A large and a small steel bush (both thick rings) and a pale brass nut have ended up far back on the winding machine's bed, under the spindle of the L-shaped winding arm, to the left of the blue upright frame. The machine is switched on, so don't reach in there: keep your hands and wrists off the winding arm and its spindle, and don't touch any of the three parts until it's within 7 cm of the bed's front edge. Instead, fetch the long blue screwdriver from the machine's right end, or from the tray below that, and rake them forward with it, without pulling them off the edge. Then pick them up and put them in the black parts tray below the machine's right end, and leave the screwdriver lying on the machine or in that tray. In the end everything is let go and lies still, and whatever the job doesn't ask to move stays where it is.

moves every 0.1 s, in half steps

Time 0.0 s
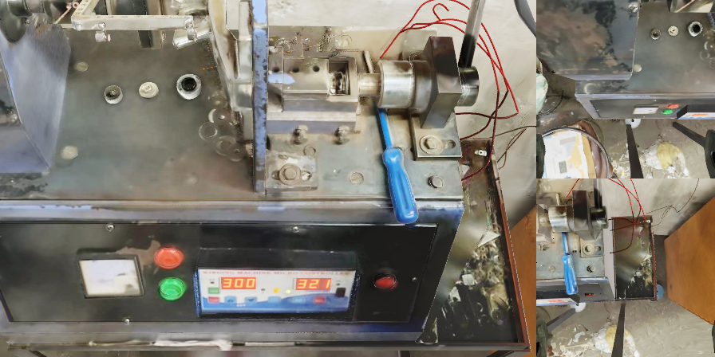C565 R573600319501588547600500498098 L435602318499589545600500502098

R490514500504498502500
R482530501510498502500
R456566502522494505486
R434586507536492506486
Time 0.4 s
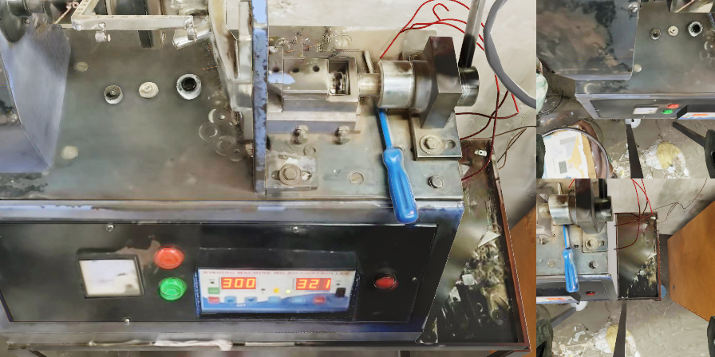C565 R568610316499588548600501501089 L435602318499589545600500502098

R421600516550490508481
R417600532560492509488
R420594546567494511482
R420590552569496513488
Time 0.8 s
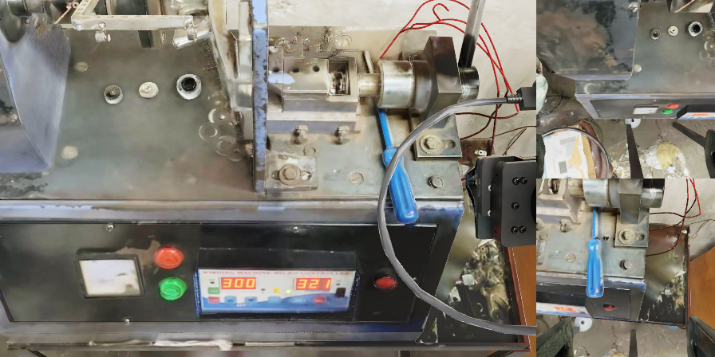C565 R554636313489578562599504512065 L435602318499589545600500502098

R424580555567498515484
R426574555565500515490
R447560558544504510493
R465552558526506505500
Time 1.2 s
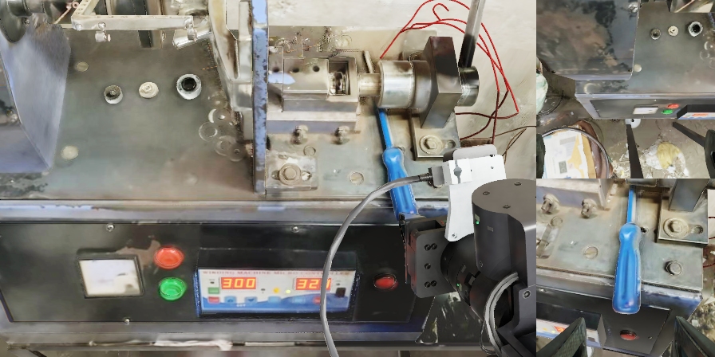C565 R542658314483568572598503520052 L435602318499589545600500502098

R483524557514510503500
R490510546508508502500
R493490532512506503500
R495480524512504503500
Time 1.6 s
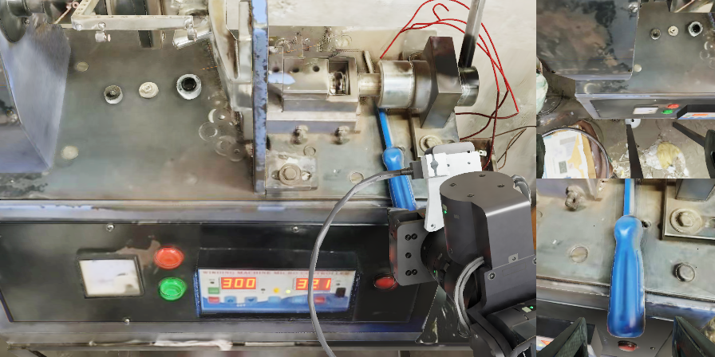C565 R542664319486569571599502517052 L435602318499589545600500502098

R495478520512504503500
R497482514508504504500
R497484512506504502500
R498486510506502502500
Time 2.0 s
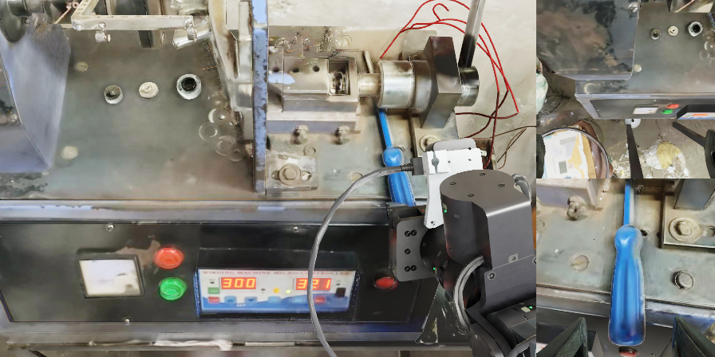C565 R541663319486568572599502516052 L435602318499589545600500502098

R496486510506502502500
R498486510506502502500
R498486510506502502500
R498486510506502502500
R498486510506502502500
R498486510506502502500
R498486510506502502500
R498488510
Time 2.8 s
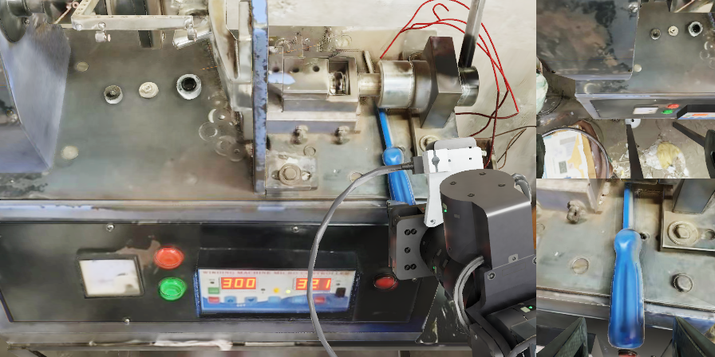C565 R541663320487567573599502516052 L435602318499589545600500502098

R496490508
R496492506
R498494504
R498494504
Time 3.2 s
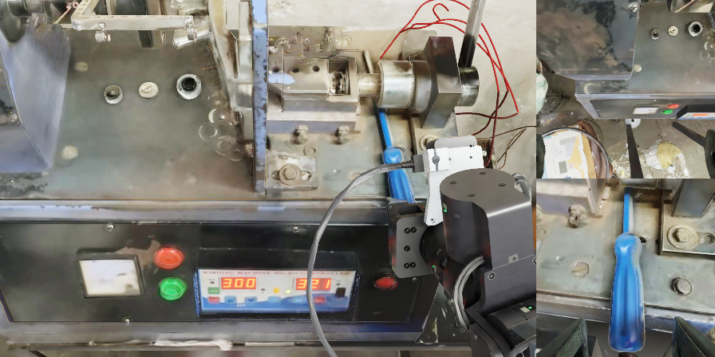C565 R541662320487566574599502516052 L435602318499589545600500502098

R498494504
R498494504
R498494504
R498494504
R498494504
R498494504
R498494504
R498496502
hold
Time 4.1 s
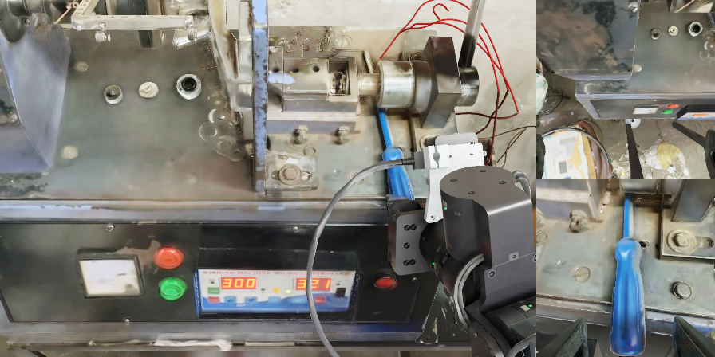C565 R541662321487566574599502516051 L435602318499589545600500502098

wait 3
R500510502494500498500
R498520506490502496500
R496530508486502495500
R498534506484502495500
R500530504486502497500
